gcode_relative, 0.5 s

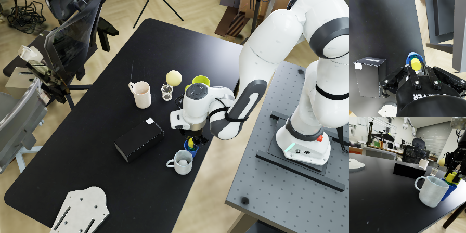R 383 214 106, -1 -1 -100, -97 26 0, 31. Camera 203 752 1156, 24 -50 -83, -90 -44 0

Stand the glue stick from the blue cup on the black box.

G91 G1 X0.5 Y-0.4 Z53.4 A-0.1 B0.1 C0.0 S0.0
